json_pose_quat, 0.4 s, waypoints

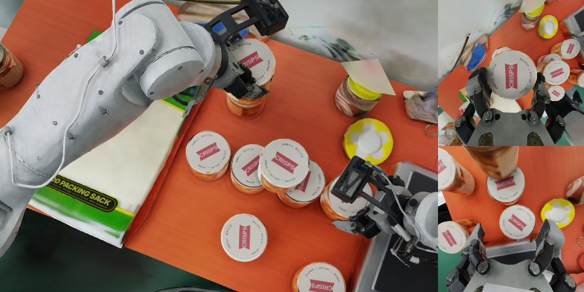R 411 -200 112, 23 52 -83, 92 -40 0, 109. L 558 31 254, 38 -41 -83, -74 -68 0, 89. Camera 230 9 936, 27 5 -96, 20 -98 0
{"right": {"position": [0.411, -0.200, 0.112], "rotation": [0.160, -0.799, -0.523, -0.249], "gripper": 0.109}, "left": {"position": [0.558, 0.031, 0.254], "rotation": [0.116, 0.875, -0.386, 0.269], "gripper": 0.089}}

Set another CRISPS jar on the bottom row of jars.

{"right": {"position": [0.300, -0.184, 0.143], "rotation": [0.160, -0.798, -0.528, -0.243]}, "left": {"position": [0.458, 0.043, 0.202], "rotation": [0.153, 0.811, -0.509, 0.244], "gripper": 0.048}}
